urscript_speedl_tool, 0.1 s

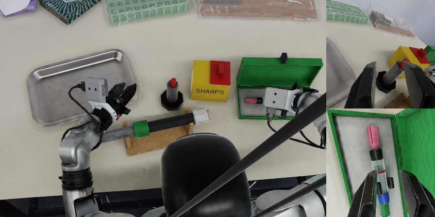R 301 848 505, -36 73 58, 17 -56 81, 26. L -87 748 479, 51 16 85, 80 -45 -39, 31. Camera 908, 0 87 48, 100 0 0

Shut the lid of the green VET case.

speedl(in_tool([0.004, 0.046, -0.031, -0.32, 0.06, 0.58]), a=5) # right
rq_move(173) # right
speedl(in_tool([0.000, 0.000, 0.000, 0.00, 0.00, 0.00]), a=5) # left
rq_move(158) # left
